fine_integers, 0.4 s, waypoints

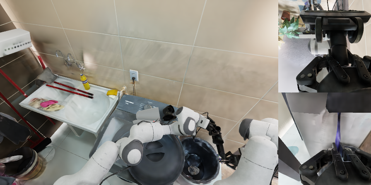R 293 -550 -114, 15 86 -49, 98 -17 -1, 13. L 409 -477 147, -17 -86 -47, 98 -18 -1, 40. Camera -69 58 1034, 70 3 -71, 1 -100 -3
29309,-54958,-11396,-17364,-14507,-10053,1330,40923,-47713,14677,17277,14439,-10443,4041

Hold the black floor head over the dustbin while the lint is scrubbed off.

29306,-55061,-11500,-17423,-14524,-10002,28,41026,-47737,15369,17296,14389,-10416,0
